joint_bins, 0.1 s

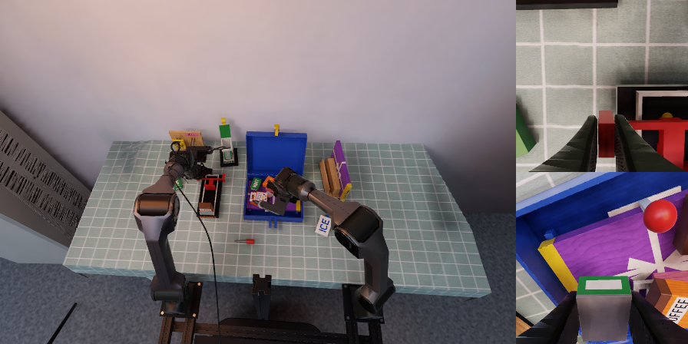R joints 41 114 -82 -15 56 -108, 337 -56 87, 24 -9 -97, 38 93 0, 32. L joints 1 117 -78 -5 40 4, 437 293 54, 25 -1 -97, -2 -100 0, 10. Camera -126 20 1053, 50 3 -86, 2 -100 -2

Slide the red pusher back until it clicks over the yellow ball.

128 128 128 128 128 128 68 128 130 125 128 129 128 13
